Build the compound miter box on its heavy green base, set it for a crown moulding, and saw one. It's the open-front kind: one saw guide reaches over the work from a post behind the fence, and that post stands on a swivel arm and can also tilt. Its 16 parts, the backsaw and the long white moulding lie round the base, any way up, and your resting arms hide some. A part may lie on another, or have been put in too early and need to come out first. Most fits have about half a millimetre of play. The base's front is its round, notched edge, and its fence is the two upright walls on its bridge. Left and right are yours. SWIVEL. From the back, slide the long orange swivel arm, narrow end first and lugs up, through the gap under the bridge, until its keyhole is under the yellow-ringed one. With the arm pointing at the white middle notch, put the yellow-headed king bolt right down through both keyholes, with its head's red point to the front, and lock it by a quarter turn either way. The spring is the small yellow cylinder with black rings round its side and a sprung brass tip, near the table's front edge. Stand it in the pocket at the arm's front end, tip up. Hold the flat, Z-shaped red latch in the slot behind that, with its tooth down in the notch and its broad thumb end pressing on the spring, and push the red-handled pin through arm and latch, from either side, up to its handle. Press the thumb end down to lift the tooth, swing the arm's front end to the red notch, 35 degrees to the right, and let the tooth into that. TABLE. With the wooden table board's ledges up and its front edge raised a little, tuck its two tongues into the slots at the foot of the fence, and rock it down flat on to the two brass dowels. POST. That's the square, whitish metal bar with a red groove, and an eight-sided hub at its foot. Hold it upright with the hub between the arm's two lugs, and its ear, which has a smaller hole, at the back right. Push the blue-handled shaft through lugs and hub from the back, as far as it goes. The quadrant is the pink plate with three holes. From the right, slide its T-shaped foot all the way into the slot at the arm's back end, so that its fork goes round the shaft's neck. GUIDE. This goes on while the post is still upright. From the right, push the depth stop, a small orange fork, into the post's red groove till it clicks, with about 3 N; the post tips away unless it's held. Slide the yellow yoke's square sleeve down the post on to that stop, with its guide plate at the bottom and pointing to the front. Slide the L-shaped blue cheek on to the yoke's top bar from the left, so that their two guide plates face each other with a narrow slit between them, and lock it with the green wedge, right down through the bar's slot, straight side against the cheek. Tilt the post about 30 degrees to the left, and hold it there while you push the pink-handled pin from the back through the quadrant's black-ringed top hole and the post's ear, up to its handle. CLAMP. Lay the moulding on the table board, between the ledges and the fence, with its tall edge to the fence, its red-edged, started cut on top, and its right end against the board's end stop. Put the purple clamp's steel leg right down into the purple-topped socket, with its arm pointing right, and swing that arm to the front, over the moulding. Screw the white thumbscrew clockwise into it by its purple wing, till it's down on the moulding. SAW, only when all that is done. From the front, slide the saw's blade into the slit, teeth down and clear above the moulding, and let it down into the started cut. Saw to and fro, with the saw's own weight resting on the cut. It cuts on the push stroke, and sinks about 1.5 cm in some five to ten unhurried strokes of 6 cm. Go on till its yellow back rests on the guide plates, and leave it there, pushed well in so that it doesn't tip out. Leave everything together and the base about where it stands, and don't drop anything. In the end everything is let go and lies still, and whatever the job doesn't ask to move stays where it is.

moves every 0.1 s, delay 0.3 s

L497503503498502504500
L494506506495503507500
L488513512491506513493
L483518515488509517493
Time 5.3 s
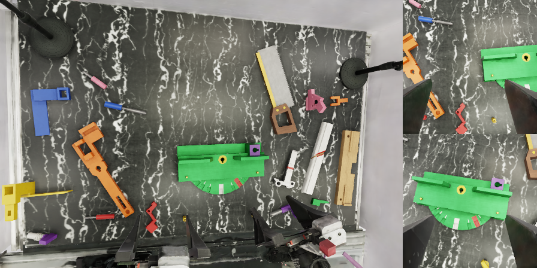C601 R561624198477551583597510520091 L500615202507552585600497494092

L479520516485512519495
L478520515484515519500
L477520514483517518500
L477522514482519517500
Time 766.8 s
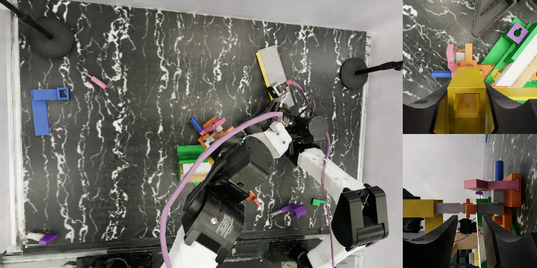C601 R556662242404501526501600500032 L545637235552575540562498422030

hold
L500504500
L500507500
L500509500
L500509501
L500508501
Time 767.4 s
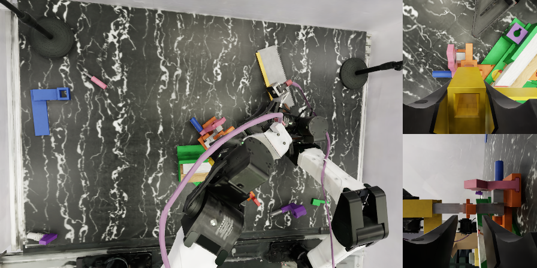C601 R556662242404501526501600500032 L545638235552575540562498422030

L500508500
L500508500
L499507501
L500505500
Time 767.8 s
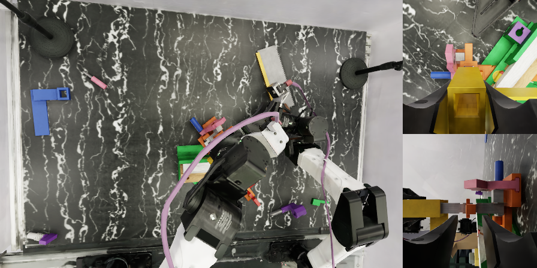C601 R556662242404501526501600500032 L545641235552575540562498422030

L499505500
L500504500
L499504500
L500503500
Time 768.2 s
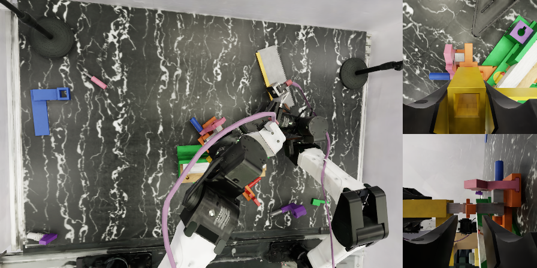C601 R556662242404501526501600500032 L545644235552575540562498422030

L499504500
L500504500
L500504500
L500503500
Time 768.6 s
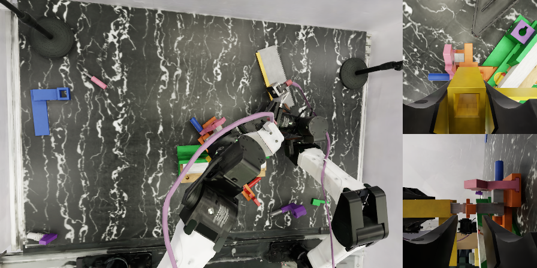C601 R556662242404501526501600500032 L545645235552575540562498422030

hold
hold
hold
hold
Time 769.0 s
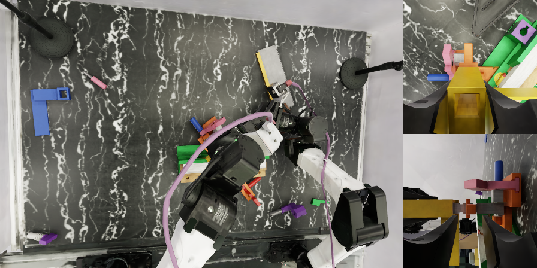C601 R556662242404501526501600500032 L545646235552575540562498422030

L499502501
L500504501
L500506501
L500508500
L500508501
L500508501
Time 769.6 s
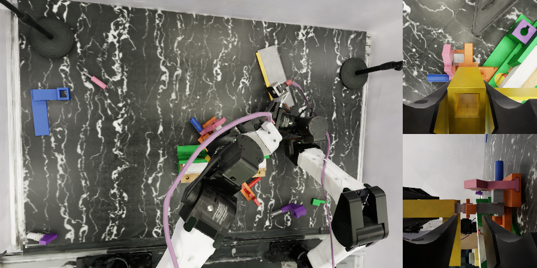C601 R556662242404501526501600500032 L545647235552575540562498422030

L500507501
L500508501
L500508501
L500508501
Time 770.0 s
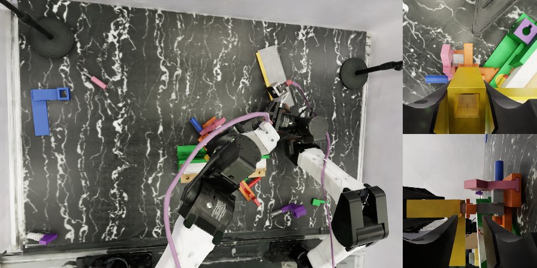C601 R556662242404501526501600500032 L545649235552575540562498422030

L500505500
L500503500
L500502500
L500502500
